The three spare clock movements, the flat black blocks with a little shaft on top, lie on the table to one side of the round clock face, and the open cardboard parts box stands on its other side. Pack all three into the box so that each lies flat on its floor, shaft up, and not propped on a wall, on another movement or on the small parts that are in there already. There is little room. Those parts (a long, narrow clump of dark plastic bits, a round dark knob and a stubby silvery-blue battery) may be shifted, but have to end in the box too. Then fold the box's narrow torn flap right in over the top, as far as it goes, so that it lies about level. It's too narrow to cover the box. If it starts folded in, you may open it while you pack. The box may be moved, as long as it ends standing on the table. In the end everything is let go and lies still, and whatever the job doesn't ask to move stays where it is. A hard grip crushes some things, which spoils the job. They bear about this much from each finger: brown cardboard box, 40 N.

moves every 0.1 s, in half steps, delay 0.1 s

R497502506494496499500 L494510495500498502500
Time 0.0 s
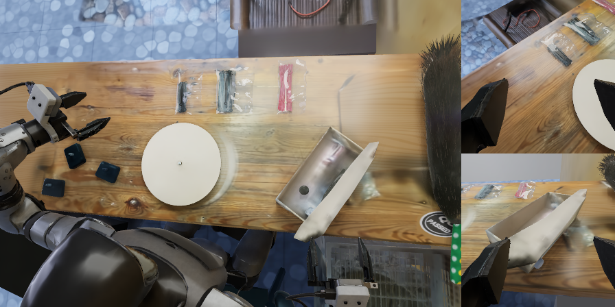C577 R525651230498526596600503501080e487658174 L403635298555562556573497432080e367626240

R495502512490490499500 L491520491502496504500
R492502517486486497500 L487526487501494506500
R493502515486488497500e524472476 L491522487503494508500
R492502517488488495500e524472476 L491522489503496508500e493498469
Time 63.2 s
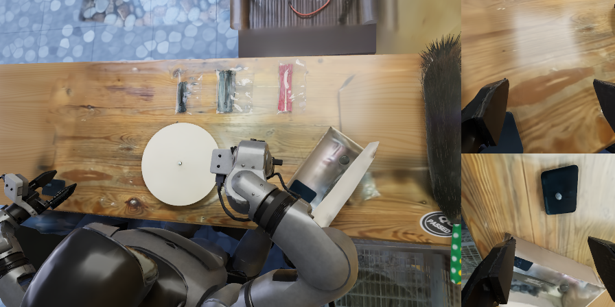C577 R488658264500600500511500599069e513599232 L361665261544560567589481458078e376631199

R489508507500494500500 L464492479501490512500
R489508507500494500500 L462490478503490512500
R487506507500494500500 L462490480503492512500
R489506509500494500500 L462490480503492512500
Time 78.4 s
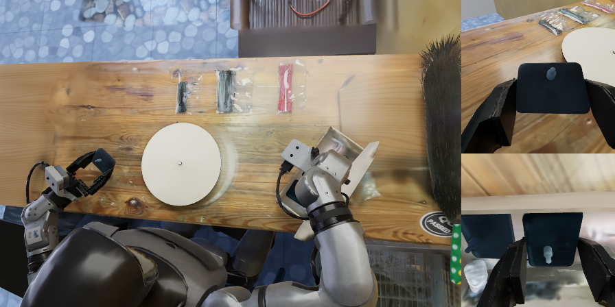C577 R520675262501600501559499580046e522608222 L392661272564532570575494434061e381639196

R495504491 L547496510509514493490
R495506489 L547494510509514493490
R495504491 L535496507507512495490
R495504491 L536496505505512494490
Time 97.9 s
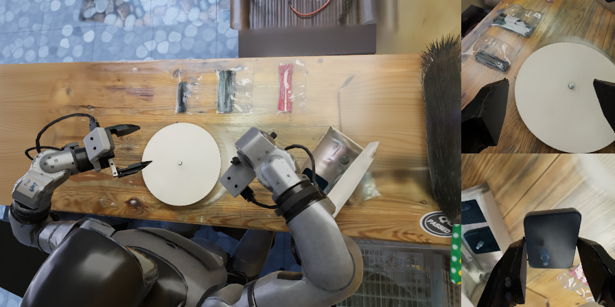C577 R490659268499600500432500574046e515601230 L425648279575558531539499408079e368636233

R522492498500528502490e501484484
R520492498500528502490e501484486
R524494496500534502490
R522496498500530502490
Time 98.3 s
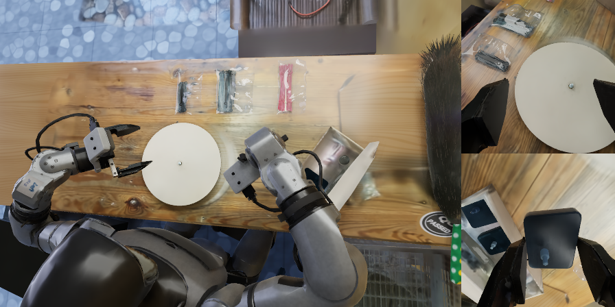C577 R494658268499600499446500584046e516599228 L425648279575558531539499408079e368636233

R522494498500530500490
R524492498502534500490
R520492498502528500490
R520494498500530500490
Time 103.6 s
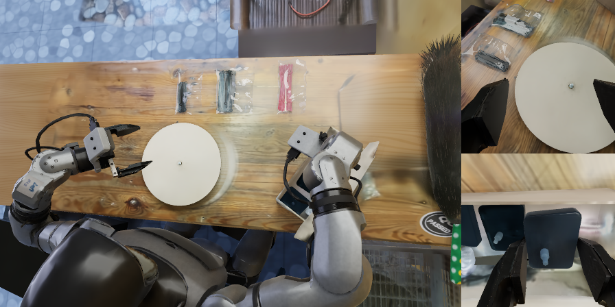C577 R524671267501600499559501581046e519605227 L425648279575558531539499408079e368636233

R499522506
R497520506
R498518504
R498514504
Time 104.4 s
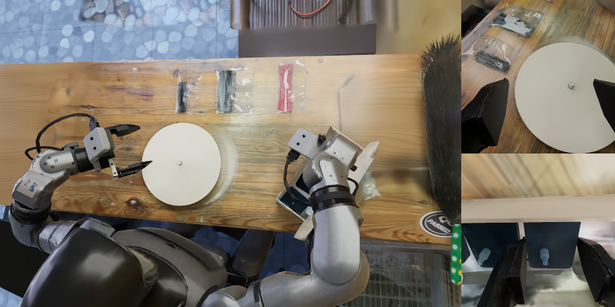C577 R524677268501600499559500581046e519609228 L425648279575558531539499408079e368636233

R498504500502498502514
R498504502502498502507
R498504500
hold
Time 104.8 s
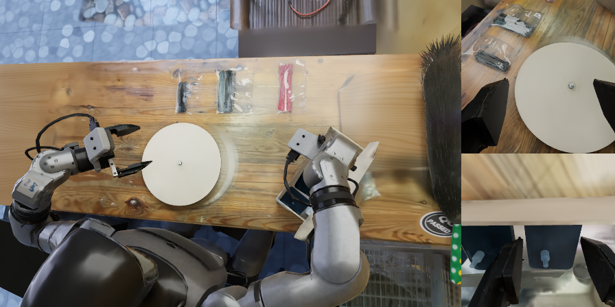C577 R524677268500600500558500581054e519609228 L425648279575558531539499408079e368636233

R500490500
R500480500
R500470500
R498466502
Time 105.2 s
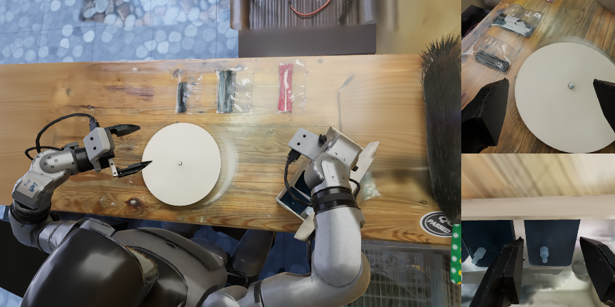C577 R524675268500600500558500581053e519608227 L425648279575558531539499408079e368636233

R500472500
R502472498
R504468496
R502464498
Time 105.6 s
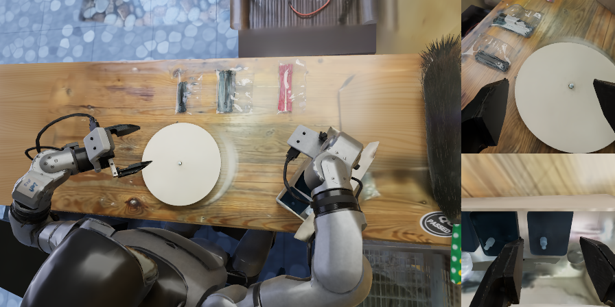C577 R523670268499600501558500581053e519606227 L425648279575558531539499408079e368636233

R502466498e503494492
R502474498e503498494
R502470500500498498460
R500468498500498498460
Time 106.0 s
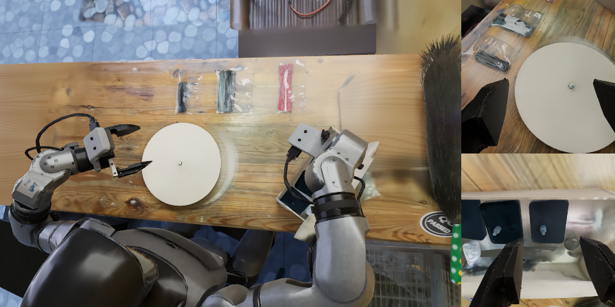C577 R523665268499600500558501581046e519604225 L425648279575558531539499408079e368636233

R500464496500498498462
R501464494500500498480
R500474496
R501480486
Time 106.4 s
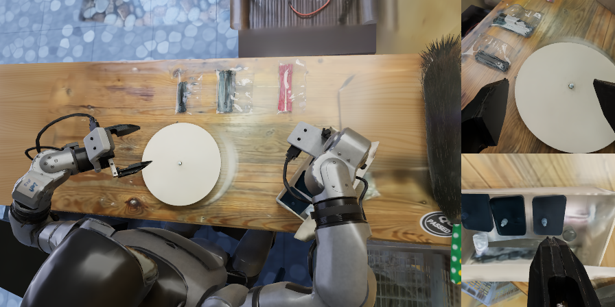C577 R523659267499600500558500582000e519601223 L425648279575558531539499408079e368636233

R500484476
R499484470
R495486469
R496490480
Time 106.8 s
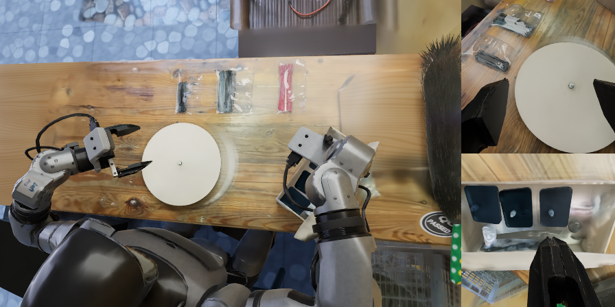C577 R523656263499600501558500581000e520600220 L425648279575558531539499408079e368636233

R496496478
R498500478
R498500474
R496500478
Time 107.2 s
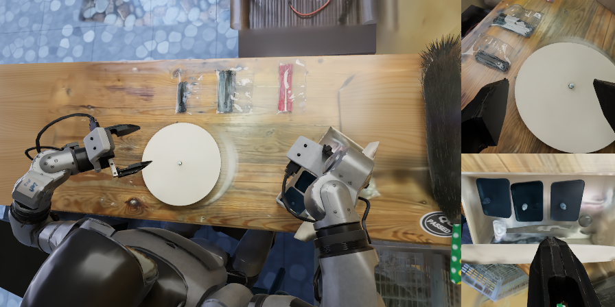C577 R522655259499600500558501581000e521599216 L425648279575558531539499408079e368636233

R496500480
R498500482
R497500486
R497500488
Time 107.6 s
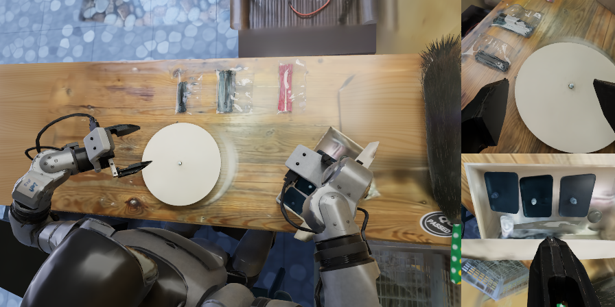C577 R522655255499600500558501581000e521598212 L425648279575558531539499408079e368636233

R499502488
R499502486
R499500488
R499500490
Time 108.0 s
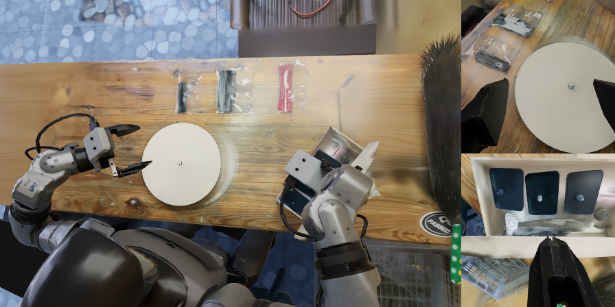C577 R522656253499600500558501581000e521598210 L425648279575558531539499408079e368636233

R499500490
R499502490
R499500490
R501500490
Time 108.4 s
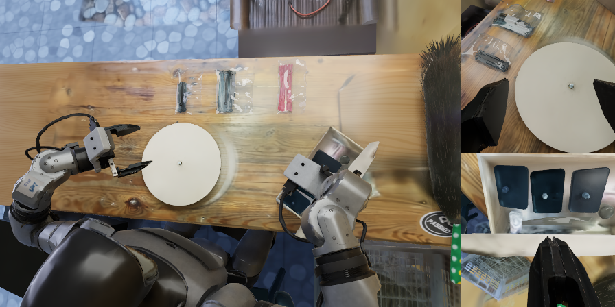C577 R521656251499600500558501581000e522599208 L425648279575558531539499408079e368636233

R501500488
R501502488
R499502490500500498500
R499502490
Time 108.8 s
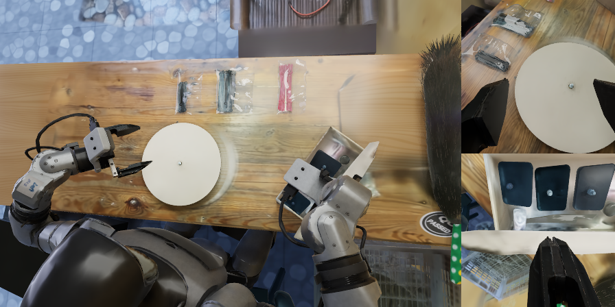C577 R521656249499600500558501581000e522599206 L425648279575558531539499408079e368636233

R501500494
R500500496
hold
hold
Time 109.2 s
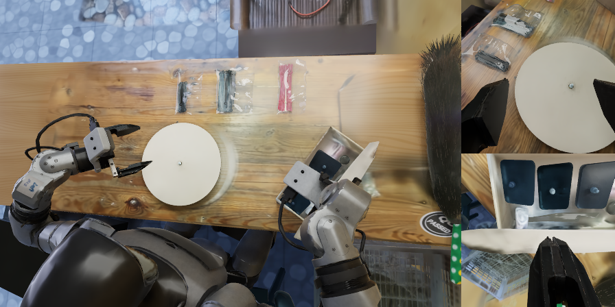C577 R521656248499600500559500581000e522599205 L425648279575558531539499408079e368636233

hold
R505512494
R507522491
R505524490
R503522492
R500522496
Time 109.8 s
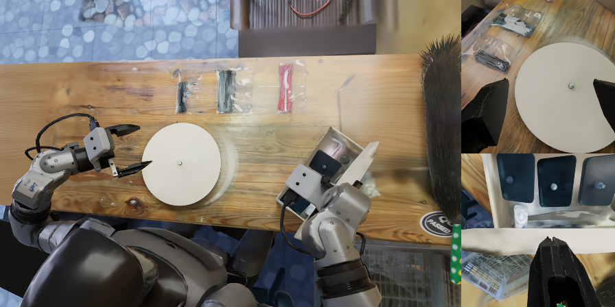C577 R522658247500600501559499581000e522599204 L425648279575558531539499408079e368636233

R496522496
R494520497
R494514497
R496514498
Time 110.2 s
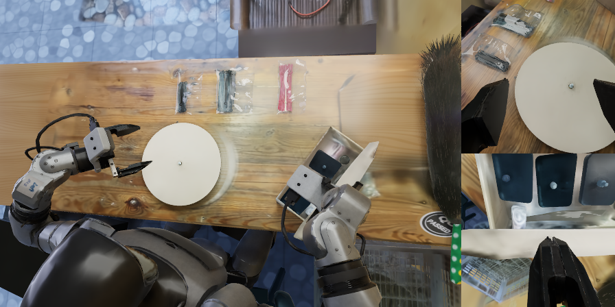C577 R523660247501600501560499580000e522600204 L425648279575558531539499408079e368636233

R494502503
R491492507
R489484513
R491476513
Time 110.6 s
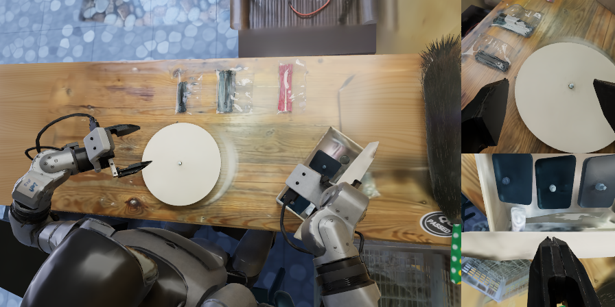C577 R522660248501600501559499581000e522600205 L425648279575558531539499408079e368636233

R495472516500502500540
R495470516500502500540
R494470518500500500539
R496470518500500500519
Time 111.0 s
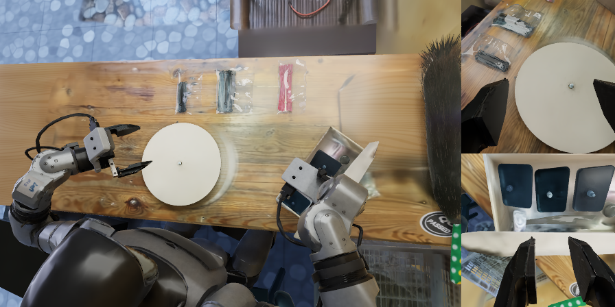C577 R520655250500600500559500581037e521598207 L425648279575558531539499408079e368636233

R496470518500500500506
R496470518
R496470518
R496470518
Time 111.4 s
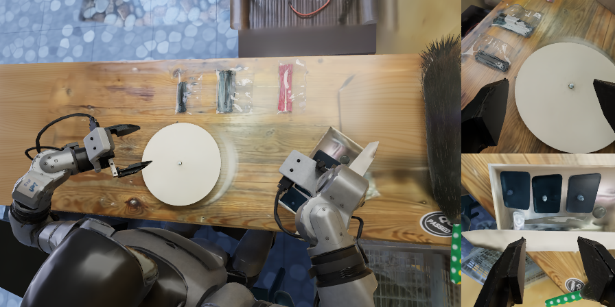C577 R519650253500600499558501581049e521596210 L425648279575558531539499408079e368636233

R499480512
R499490508
R500496504
R502496504
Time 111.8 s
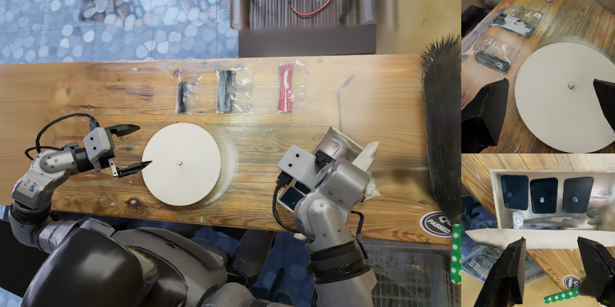C577 R519647254500600499558501581049e520595211 L425648279575558531539499408079e368636233

R500496504
R500496504
R500498504
hold
hold
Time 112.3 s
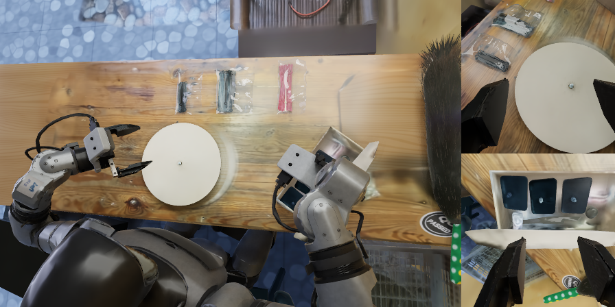C577 R519647255500600500558500581049e520595211 L425648279575558531539499408079e368636233

hold
hold
hold
hold
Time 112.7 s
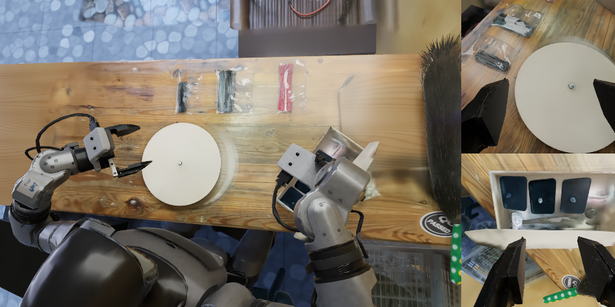C577 R519647255500600500558500581049e520595211 L425648279575558531539499408079e368636233

hold
hold
hold
hold
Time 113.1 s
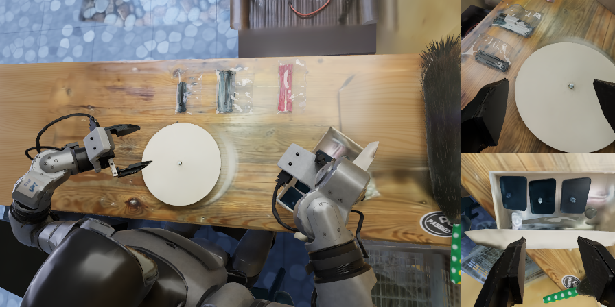C577 R519647255500600500558500581049e520595211 L425648279575558531539499408079e368636233

hold
hold
hold
hold
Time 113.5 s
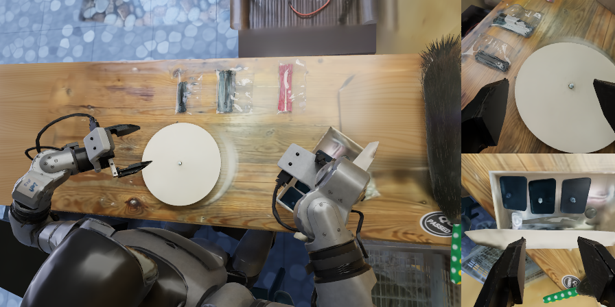C577 R519647255500600500558500581049e520595211 L425648279575558531539499408079e368636233

done
